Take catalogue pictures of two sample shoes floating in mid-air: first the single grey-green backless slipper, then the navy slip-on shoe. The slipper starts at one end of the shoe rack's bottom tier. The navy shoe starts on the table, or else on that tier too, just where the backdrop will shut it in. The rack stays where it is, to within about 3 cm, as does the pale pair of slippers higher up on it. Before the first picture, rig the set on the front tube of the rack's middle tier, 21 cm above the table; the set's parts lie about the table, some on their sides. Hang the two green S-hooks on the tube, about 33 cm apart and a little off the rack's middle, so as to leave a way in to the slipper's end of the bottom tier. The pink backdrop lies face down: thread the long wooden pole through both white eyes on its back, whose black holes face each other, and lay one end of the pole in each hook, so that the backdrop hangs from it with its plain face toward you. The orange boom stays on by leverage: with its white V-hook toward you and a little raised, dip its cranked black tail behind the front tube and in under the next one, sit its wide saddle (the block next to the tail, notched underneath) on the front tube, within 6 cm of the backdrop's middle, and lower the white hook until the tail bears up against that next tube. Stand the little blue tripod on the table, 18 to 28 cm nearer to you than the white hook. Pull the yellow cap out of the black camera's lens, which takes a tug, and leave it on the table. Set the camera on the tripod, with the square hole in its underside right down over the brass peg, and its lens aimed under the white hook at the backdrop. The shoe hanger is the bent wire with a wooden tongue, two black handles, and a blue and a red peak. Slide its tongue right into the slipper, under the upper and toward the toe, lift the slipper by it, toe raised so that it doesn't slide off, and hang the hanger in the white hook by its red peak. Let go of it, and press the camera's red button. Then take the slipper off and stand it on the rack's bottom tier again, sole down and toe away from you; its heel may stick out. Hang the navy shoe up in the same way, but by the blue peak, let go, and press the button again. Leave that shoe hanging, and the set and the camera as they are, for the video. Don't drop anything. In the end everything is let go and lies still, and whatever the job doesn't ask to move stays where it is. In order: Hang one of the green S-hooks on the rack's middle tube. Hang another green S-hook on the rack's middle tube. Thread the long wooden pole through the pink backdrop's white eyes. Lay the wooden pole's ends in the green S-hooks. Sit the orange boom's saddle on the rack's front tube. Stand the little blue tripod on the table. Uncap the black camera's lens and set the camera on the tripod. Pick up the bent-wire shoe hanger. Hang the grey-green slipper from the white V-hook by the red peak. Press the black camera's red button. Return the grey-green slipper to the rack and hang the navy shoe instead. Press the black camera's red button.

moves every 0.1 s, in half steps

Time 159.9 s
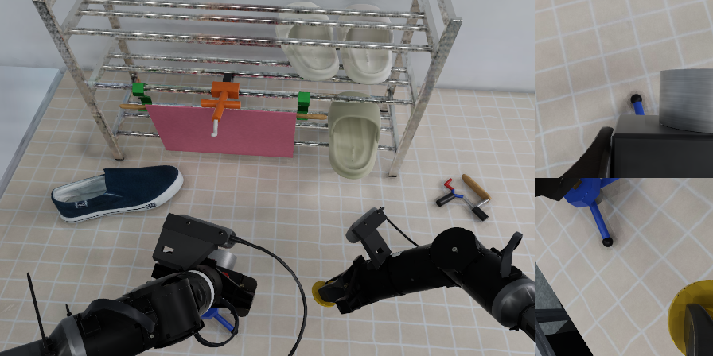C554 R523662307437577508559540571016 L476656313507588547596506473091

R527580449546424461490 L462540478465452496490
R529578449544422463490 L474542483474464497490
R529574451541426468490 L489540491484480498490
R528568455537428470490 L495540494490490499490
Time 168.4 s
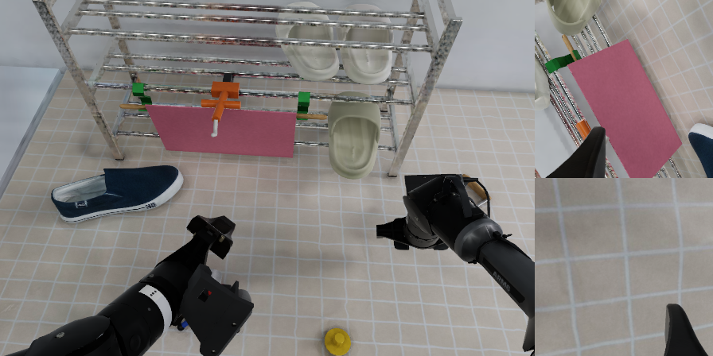C554 R567670335524595520597478488036 L479626310531561573447575460099

R546504578543556492500 L543476524550560553500
R544504574543554492500 L542478520548558553500
R542504574544552494500 L540482516548556553500
R542502574544552494500 L533484513543546546500
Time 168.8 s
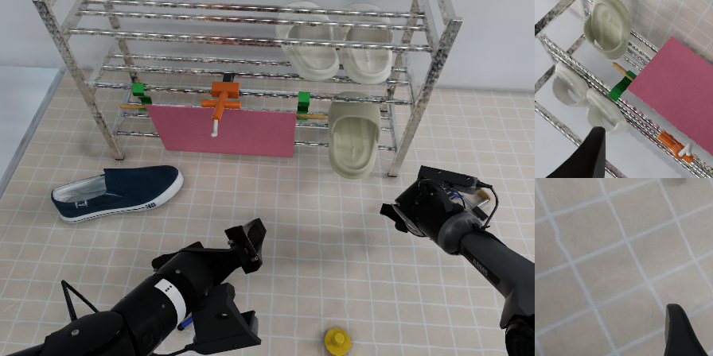C554 R575675346538587531585480451036 L487623314540550577418558505099

R542502574543552492500 L529488509536538539500
R542500572543552492500 L521490508527526527500
R544502572543552492500 L515494507518520520500
R541498564539550492500 L506496503511512511500
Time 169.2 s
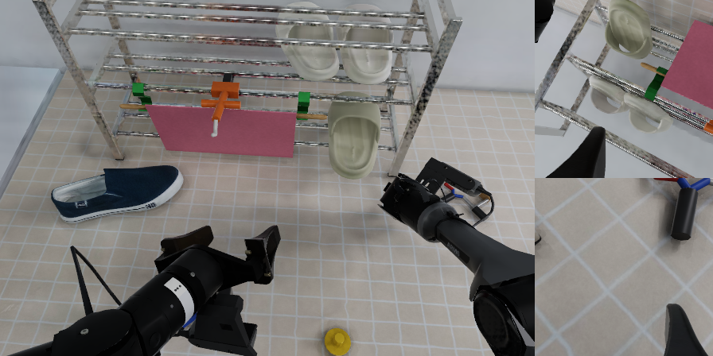C554 R580678358551578537567491426036 L490621315545546577413543526099

R542496556535546490500 L502498504507506507500
R534492541527536491500
R527488529521526492500
R520486518514516495500
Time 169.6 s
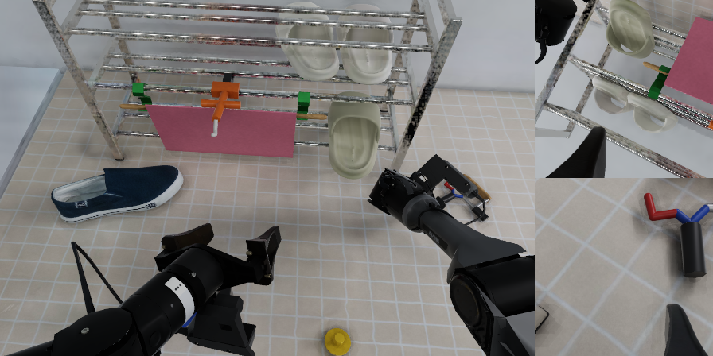C554 R583680364559572536552499415036 L490622315545545577413541528099

R515482511508508495500
R513482507506504495500
R513482505504504496500
R513482505504504496500
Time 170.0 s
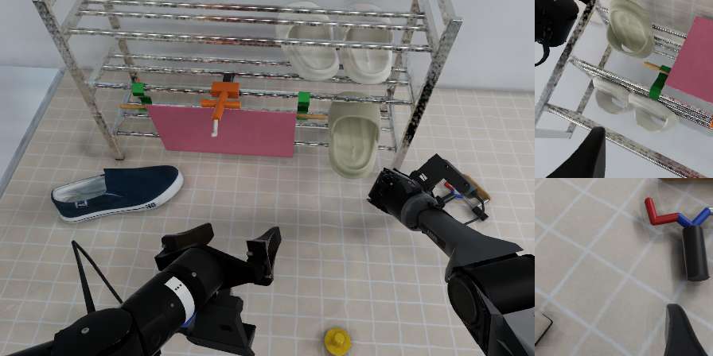C554 R583680365560571536551500414036 L491622315545545577413540528099

R513482505504504496500
R512486503504504496500
R510492501
R506496501
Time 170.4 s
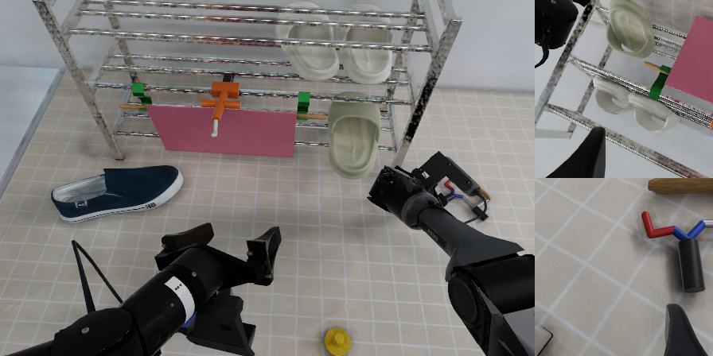C554 R585678365562570536550501413036 L491622315545545577413540528099

hold
hold
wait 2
R510512503
R521522506
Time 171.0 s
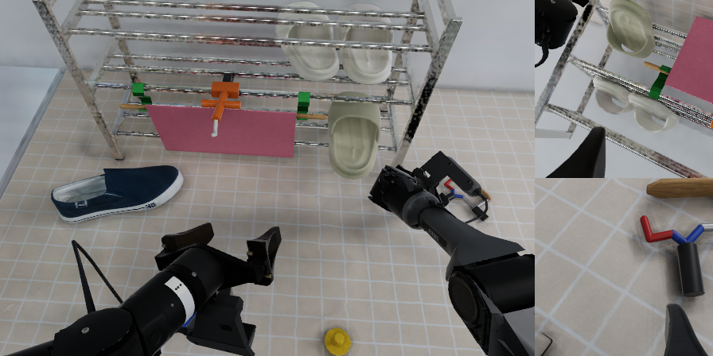C554 R586679365563569536549500413036 L491622315545545577413540528099

R529534511498502498500
R530538515
R524536516
R518528518
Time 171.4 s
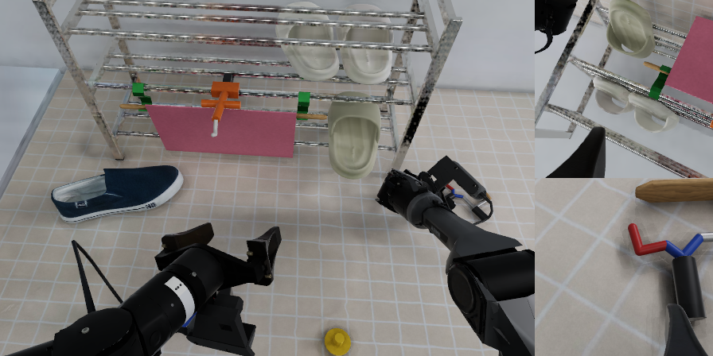C554 R591684366565569533547498412036 L491622315545545577413540528099

R512522519
R508518517
R505514514
R505514512
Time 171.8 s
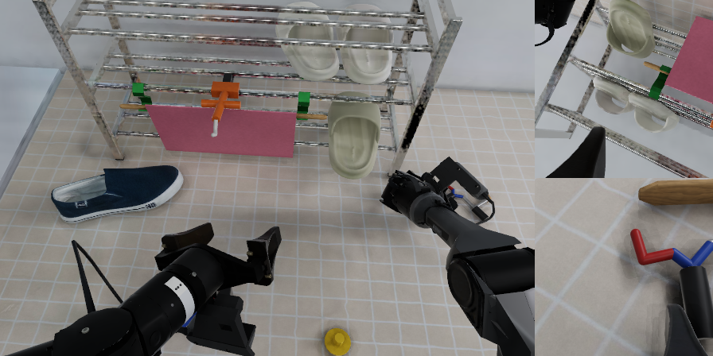C554 R594687368564569533548498412036 L491622315545545577413540528099

R505514512
R505514514
R503512512
R499508510
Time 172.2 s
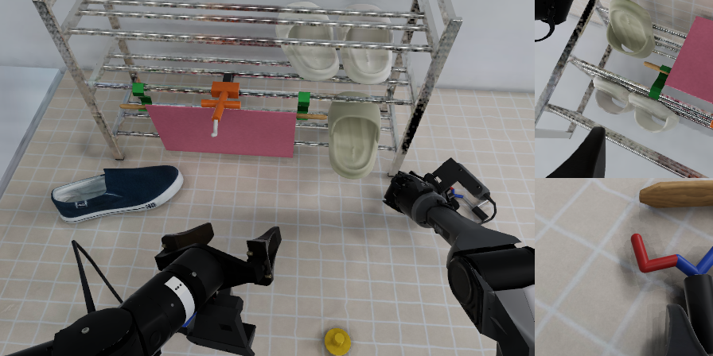C554 R596688369564569533548498412036 L491622315545545577413540528099

R495504509
R495502507
R495502507
R494504505
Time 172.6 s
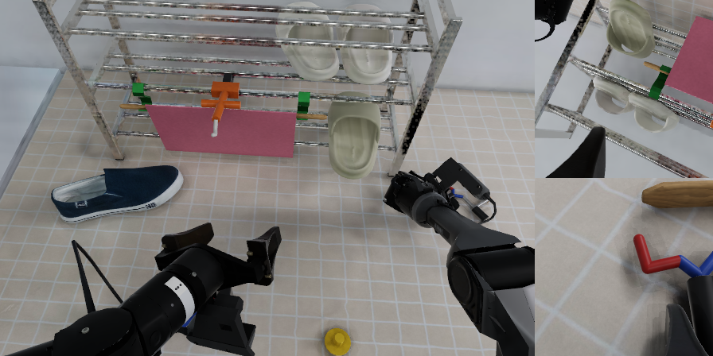C554 R596689369564569534548498412036 L491622315545545577413540528099

R494502505
R496502502
hold
hold
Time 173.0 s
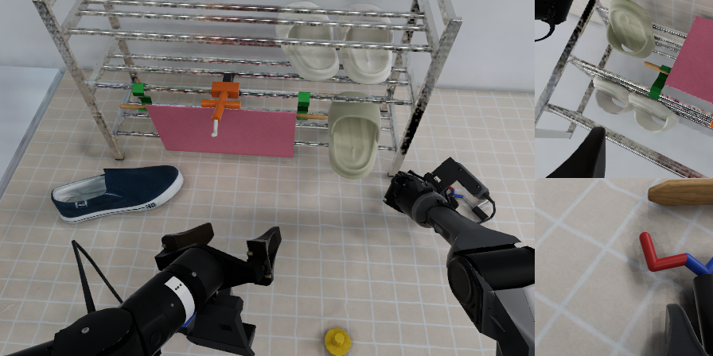C554 R595689370563569535549499413036 L491622315545545577413540528099

R500502500500502500464
R500502500500502500464
R500500498500502500479
R500500498500500500487
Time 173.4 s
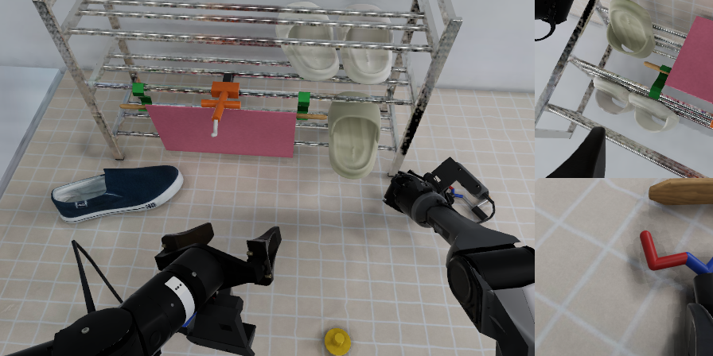C554 R595689370563569535549500413015 L491621315545545577413540528099

R500500498500500500487
R500500498500500500487
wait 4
R500486498
R500470498
R483442490501498508490
R464416482500494516490
R428400465500488534490
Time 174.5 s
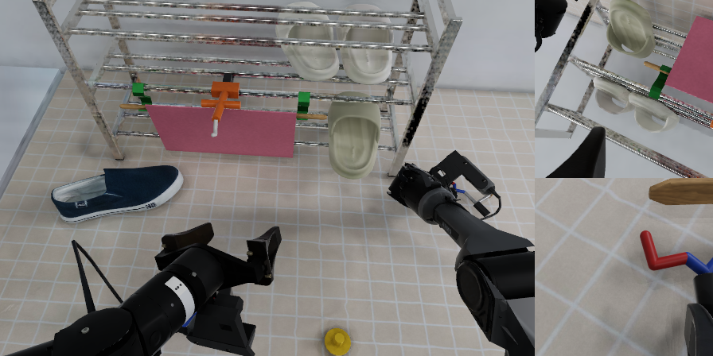C554 R592681369559572536550503413015 L491621315545545577413540528099

R397400454501482546490
R374404447500476556490
R360406446500472562490
R354404447503470566490
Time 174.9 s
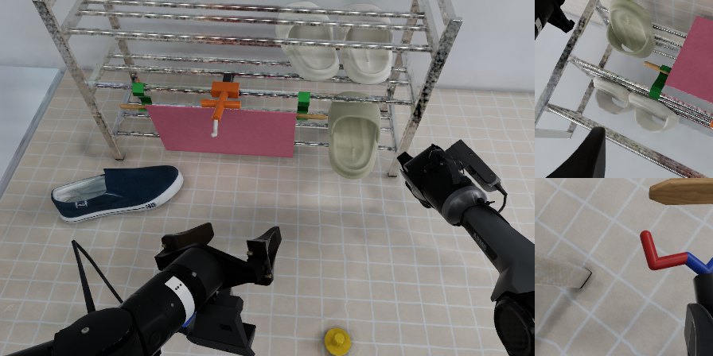C554 R577666361535585540554516417015 L491621315545545577413540528099

R352402445503470566490
R352402445503470566490
R353402443503470564490
R353398441503472566490
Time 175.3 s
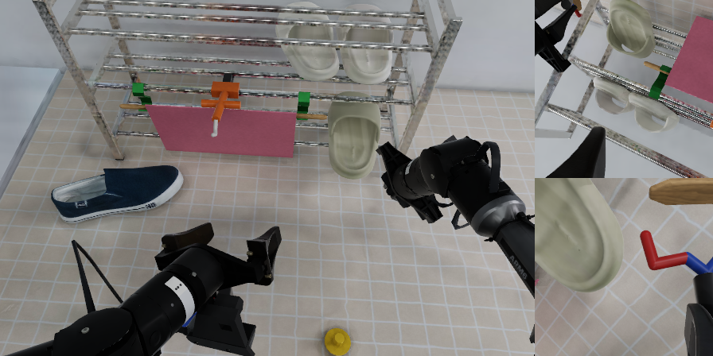C554 R552649351492590543555540426015 L491621315545545577413540528099

R355392441503472566490
R353386443505472568490
R353384443505470568490
R353382441507472568490
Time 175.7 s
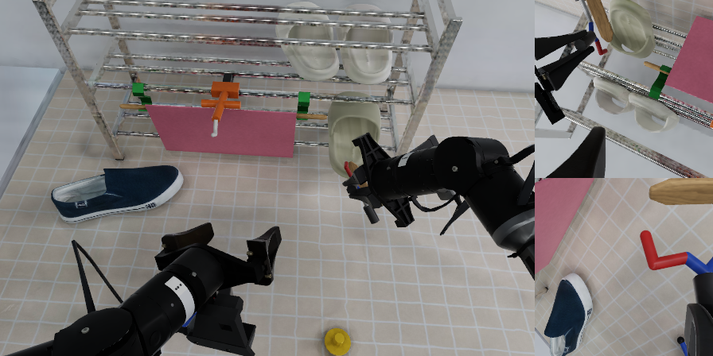C554 R529634341456581539546558433015 L491621315545545577413540528099

R355380441507472568490
R359378440507472566490
R363380442507474566490
R382390450508478559490
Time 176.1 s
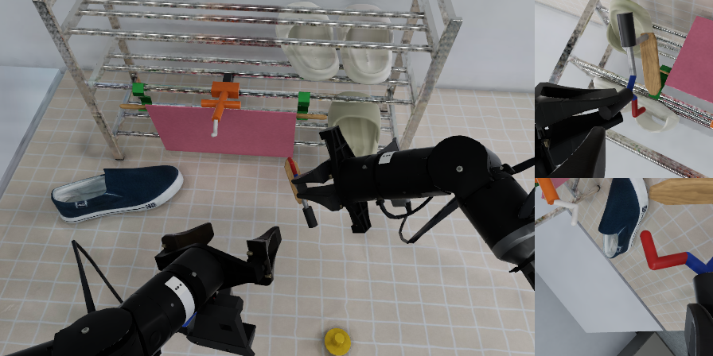C554 R510621333429563532534570438015 L491621315545545577413540528099

R399398460508482554490
R429422475508488539490
R452440483507492527490
R473458493508498517490
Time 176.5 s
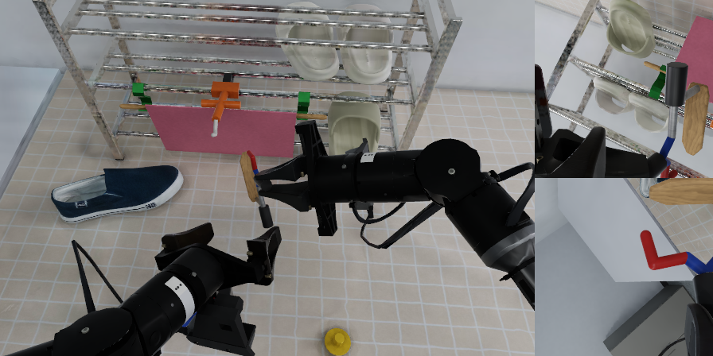C554 R496610327414545525523577441014 L491621315545545577413540528099

R486470499507500511490
R492476503507500507490
R494478503505500506490
R496480500505500506490
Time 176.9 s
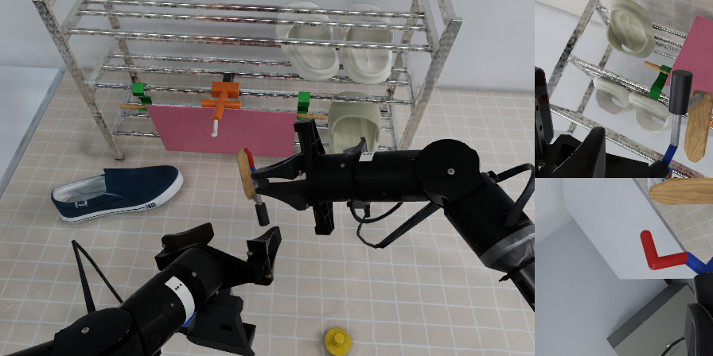C554 R496609327414543526521578441014 L491621315545545577413540528099

R496480502505500506490
R496482502505500506490
R496484502
R498490500
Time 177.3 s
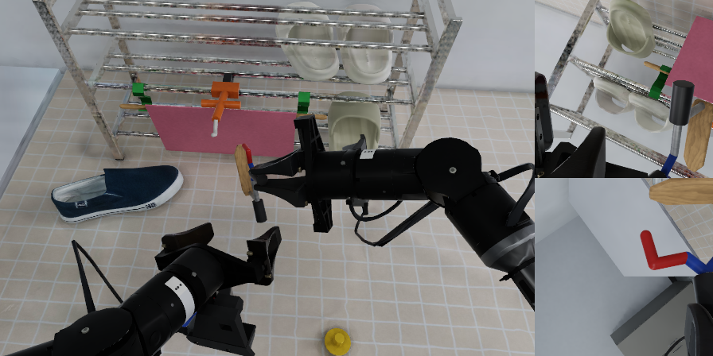C554 R495607327413541526520579442014 L491621315545545577413540528099

R500494500
hold
hold
L505504508498500500460
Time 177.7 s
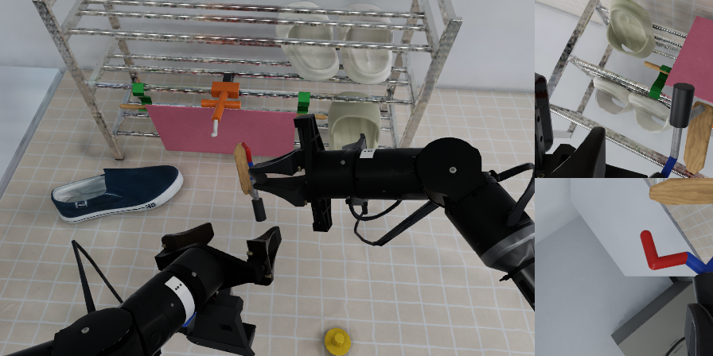C554 R495607327413540527519580443014 L491621315545545577413540528092

L508508515498500500460
L515516531498502500460
L520522538496502500471
L517520530496502500484
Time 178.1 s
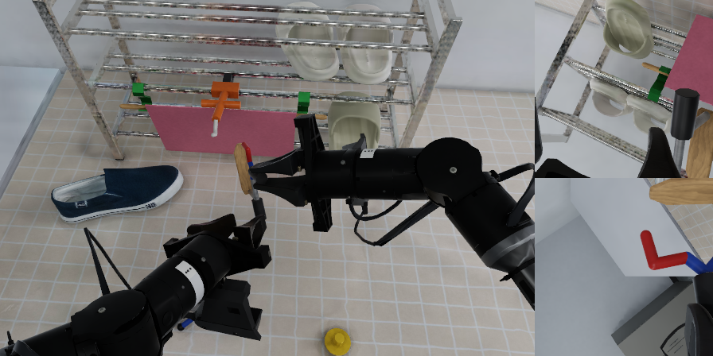C554 R495607327413540527519580443014 L492624321545546577412539528039

L517516524498502500495
L514514523
L512512519
L512510517
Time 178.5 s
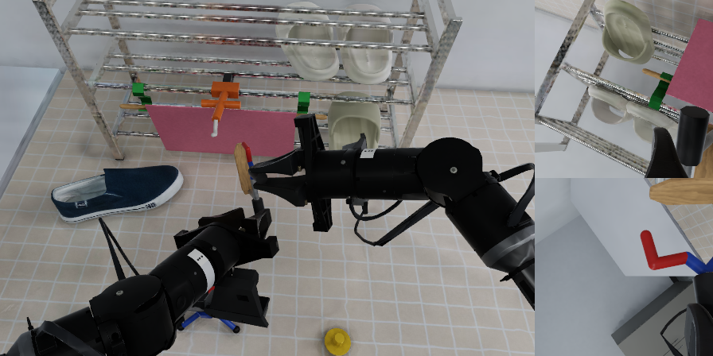C554 R495606327412540527519580443014 L494627325545547576412539528036

L510508515
L509506513
L509504511
L509504511
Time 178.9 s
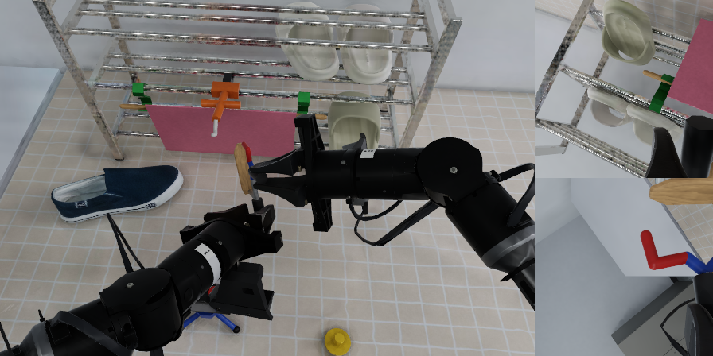C554 R495606327412540527519580443014 L496628327545547576412539528036

L509506511
L507506511
L505504506
hold
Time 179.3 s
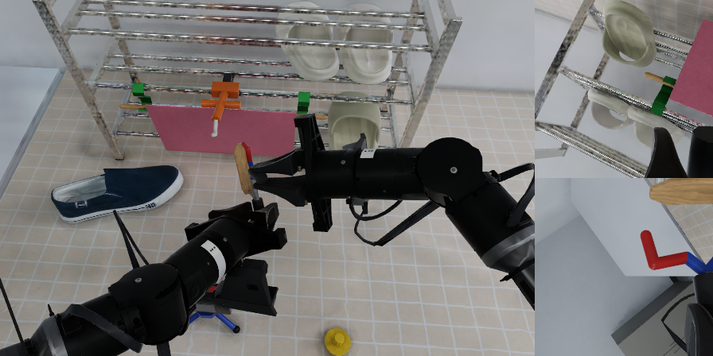C554 R495606327412540527519580443014 L497629328545547576412539528036

hold
hold
L500498500498500498464
L500500500498500498464
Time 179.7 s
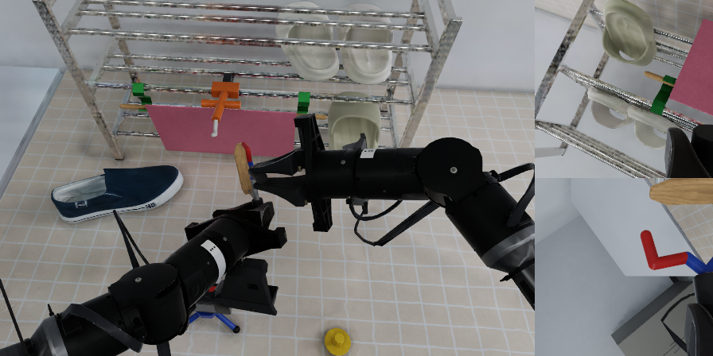C554 R495606327412540527519580443014 L497629329545546576412539528018

L500500500500500498479
L500500500500500500486
L500502500498500498486
L500502500498500498486
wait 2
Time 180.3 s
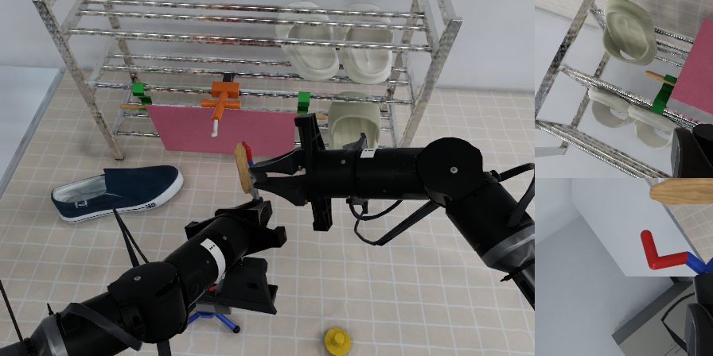C554 R495606327413540527519580443014 L497628329546546576413539529015

hold
hold
R500502500500500500540
R500502500500500498540
R500502500500500498540
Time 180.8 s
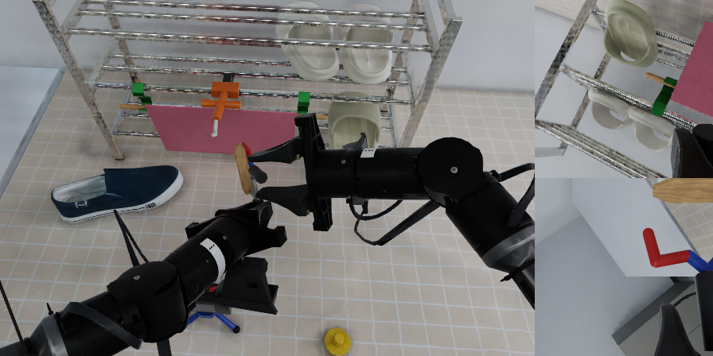C554 R495606327413540527519580443042 L497629329546547576413540528015

R500502500498500500540
R500504498498500500540
R500504500500500498528
R500504500498500498511
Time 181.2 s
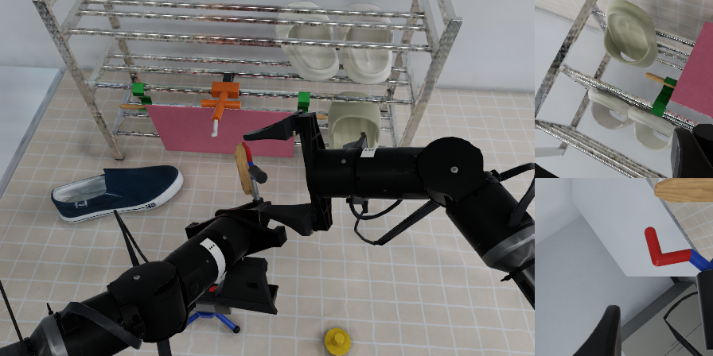C554 R495606327412540527519580443098 L497629329546547575413541528015

hold
hold
hold
hold
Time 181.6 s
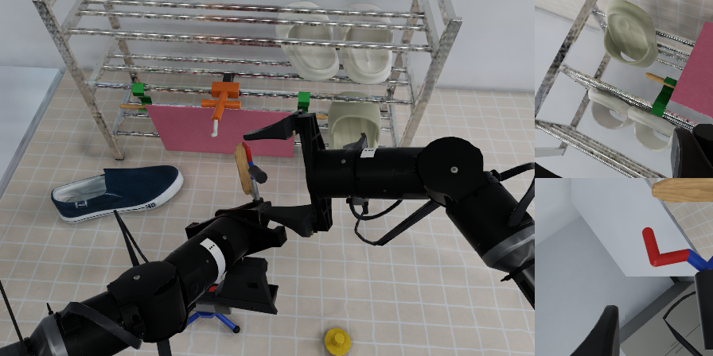C554 R495606327413540527519580442099 L497629329546547575413541528015

hold
hold
R512496497 L500504500498496496490
R523492492 L500506500493492493490
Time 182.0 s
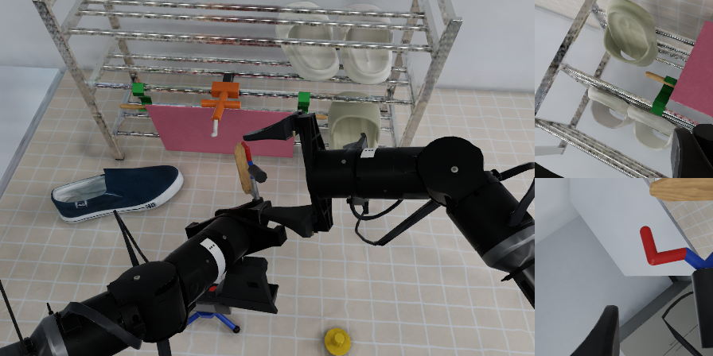C554 R495606327413541526520579443099 L497628329546546576413542527015

R551484485504500496500 L504516500480484480490
R576480480507500489500 L508526499469476469490
R589502489517498466500 L514534499457466456490
R592524499527498445500 L516536498450458447490
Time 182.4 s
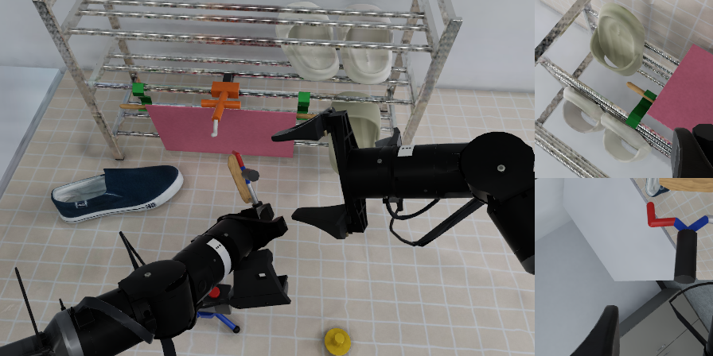C554 R505603324415545527524580445099 L498632329543551575417555511015

R600536518533500428500 L518536496448452443490
R610538531536504420500 L518538496448450441490
R615546559534508418500 L517538494448446441490
R617558580532512416500 L517540494448446443490
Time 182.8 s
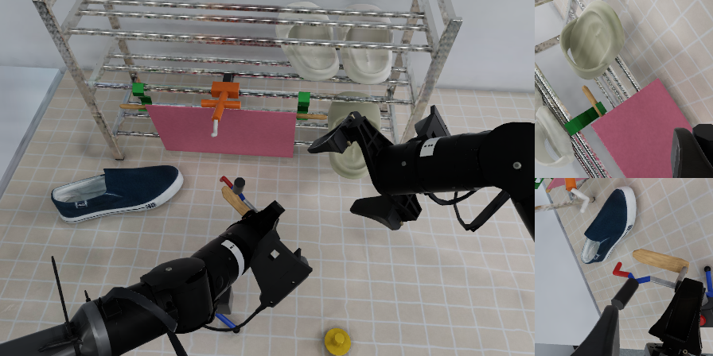C554 R523610330444572540560569461099 L500640329539560570444576467015

R601578602526508421500 L517538492450446445490
R585596618520504424500 L517536490452446449490
R561610624519498430500 L515530490459452456490
R545614626519492432500 L513526491466460463490
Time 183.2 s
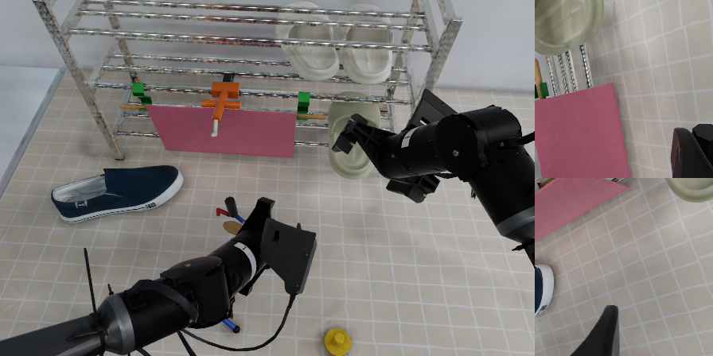C554 R536626347478585549584542465099 L502647329535567566478574437015

R533614621520484436500 L509518491475470472490
R526610616520480436500 L509512493482478480490
R518596599516478444500 L507504493489488487490
R511580583515476452500 L508498495493494493490
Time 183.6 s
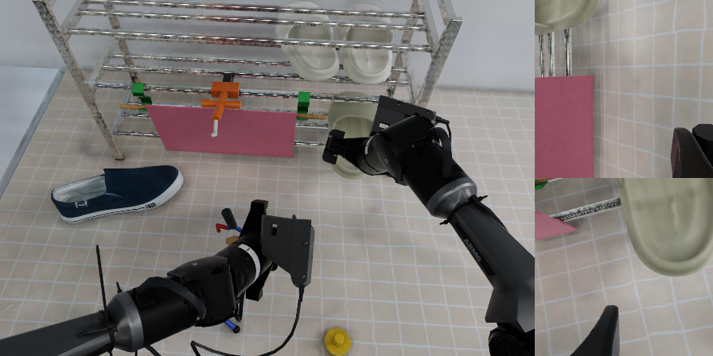C554 R540646363501585553596513477099 L502649328534569564492570429015

R506554558511480467500 L508496495
R500534542510484477500 L508496495
R499514526509490487500 L506496495
R498504516507494493500 L506498495
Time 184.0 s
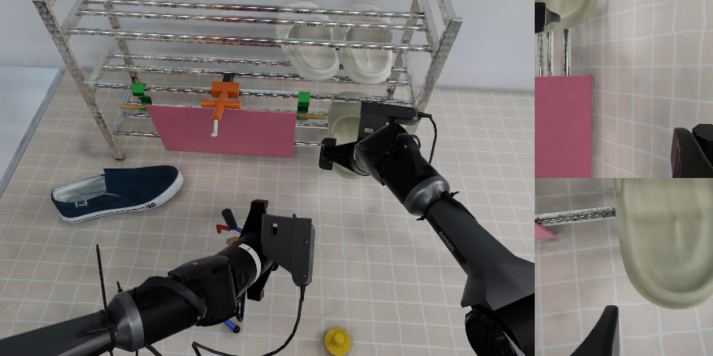C554 R541652369508583556599502484099 L502649328534569564493569428015

R497500510504496498500 L506498495
R497500508 L504498498
R497502506
R499504506
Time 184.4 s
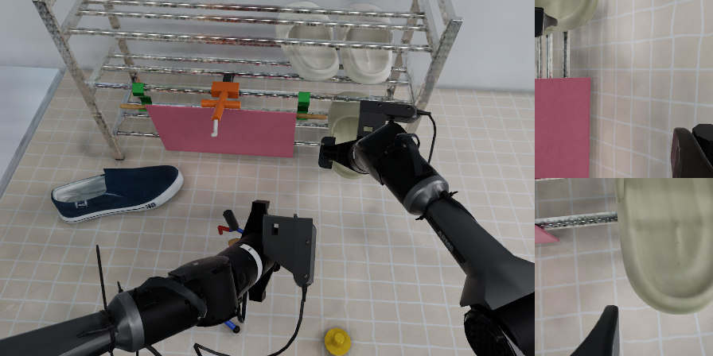C554 R541651369508582557599501485099 L503649327534570563494569428015

R498504504
R498502504
hold
hold
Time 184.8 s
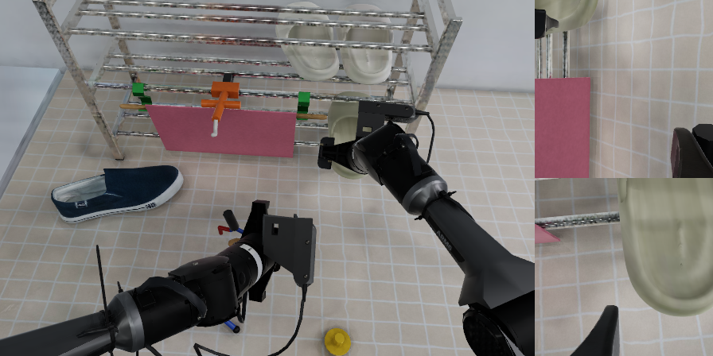C554 R541652370507582557599501486099 L503649327534570563494569428015

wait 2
R501512506
R501524512
R500544524
R505554530
